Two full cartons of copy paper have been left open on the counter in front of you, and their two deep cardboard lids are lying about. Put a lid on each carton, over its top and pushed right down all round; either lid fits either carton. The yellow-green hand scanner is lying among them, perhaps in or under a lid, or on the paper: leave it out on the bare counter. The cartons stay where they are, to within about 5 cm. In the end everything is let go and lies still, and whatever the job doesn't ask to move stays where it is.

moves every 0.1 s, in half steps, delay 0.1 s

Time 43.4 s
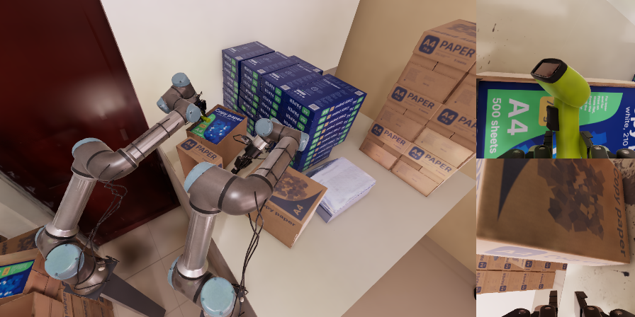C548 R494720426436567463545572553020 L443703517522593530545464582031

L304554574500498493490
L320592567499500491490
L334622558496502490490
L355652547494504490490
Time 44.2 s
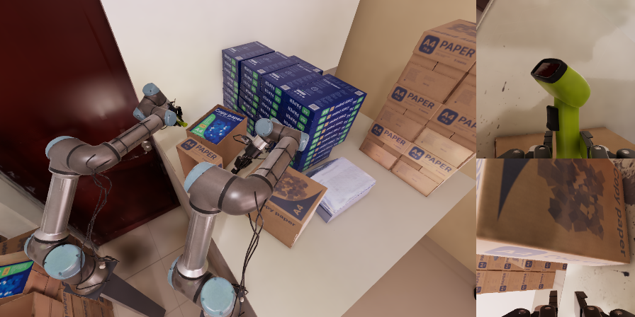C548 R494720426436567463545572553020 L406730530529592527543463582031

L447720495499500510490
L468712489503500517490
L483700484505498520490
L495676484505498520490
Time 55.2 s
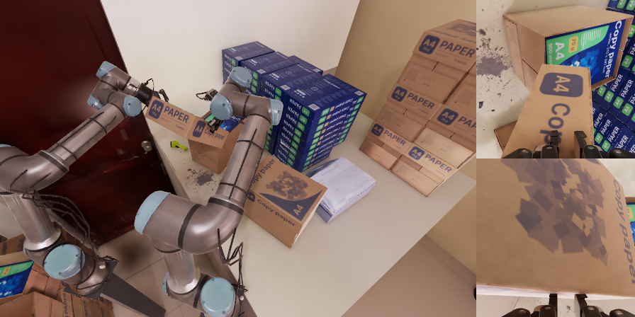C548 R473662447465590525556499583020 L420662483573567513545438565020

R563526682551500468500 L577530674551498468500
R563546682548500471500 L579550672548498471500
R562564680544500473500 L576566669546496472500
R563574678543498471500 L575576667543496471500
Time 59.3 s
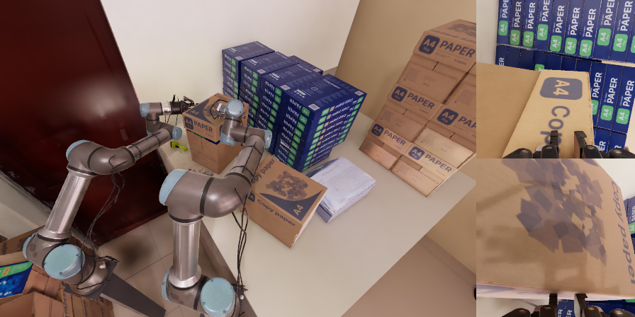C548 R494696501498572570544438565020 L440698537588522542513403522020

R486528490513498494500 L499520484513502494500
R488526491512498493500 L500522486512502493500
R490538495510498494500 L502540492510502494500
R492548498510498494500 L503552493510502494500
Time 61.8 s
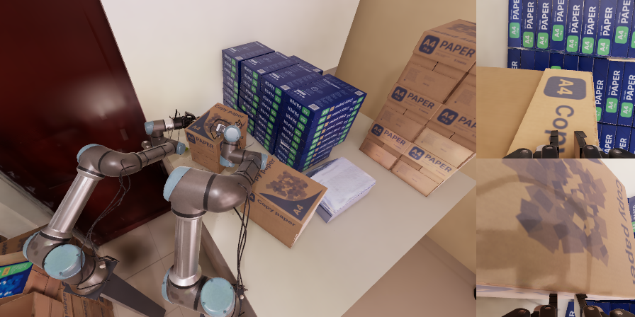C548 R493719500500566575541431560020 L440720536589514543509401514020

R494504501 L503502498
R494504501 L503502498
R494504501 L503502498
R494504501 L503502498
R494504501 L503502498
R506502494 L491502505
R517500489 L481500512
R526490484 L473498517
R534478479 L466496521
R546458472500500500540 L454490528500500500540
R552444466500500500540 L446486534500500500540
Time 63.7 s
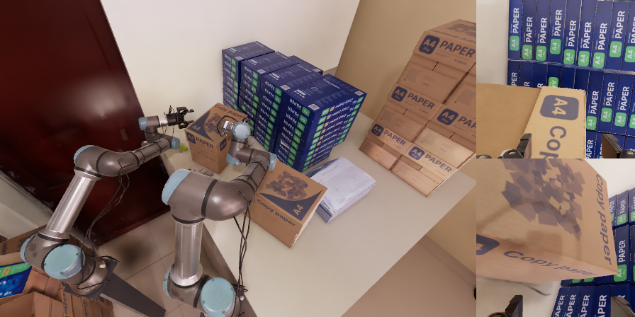C548 R503709493500566575541431560087 L430718542589514543509401514084

L497500502
hold
hold
hold
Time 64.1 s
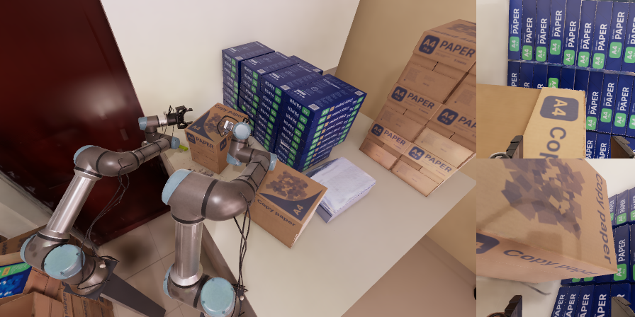C548 R503709493500566575541431560087 L429718543589514543509401514088

hold
hold
hold
hold
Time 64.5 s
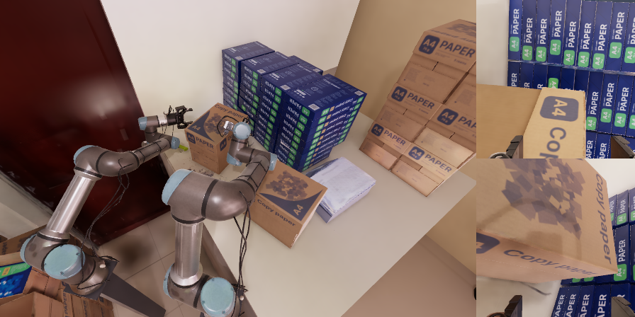C548 R503709493500566575540431560087 L429718543589514543509401514088

hold
hold
hold
hold
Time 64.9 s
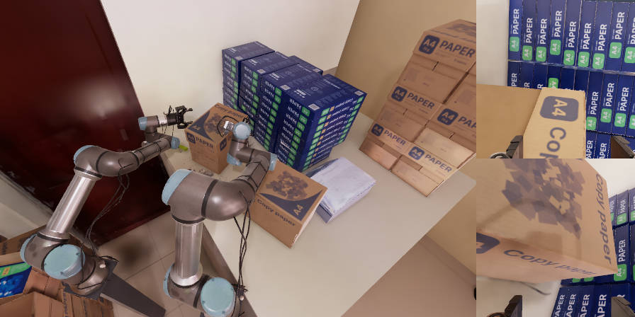C548 R503709493500566575540431560087 L429718543589514543509401514088

hold
hold
hold
hold
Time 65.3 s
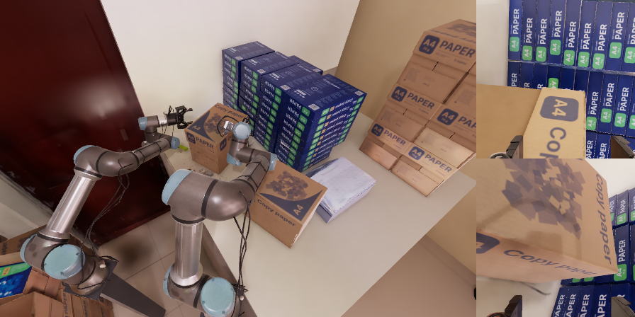C548 R503709493500566575540431560087 L429718543589514543509401514088

done
